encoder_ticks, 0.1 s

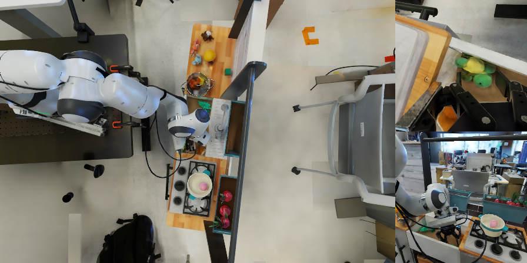R joints -1 82 -16 -67 -12 135 -6, 589 -224 -49, -28 -39 -88, -24 91 -33, 51. Camera 660 -190 1092, 0 4 -100, 100 -2 0
2032,2986,1868,1281,1910,3587,1978,51

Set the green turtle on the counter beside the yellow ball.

2026,3008,1867,1301,1907,3601,1974,52
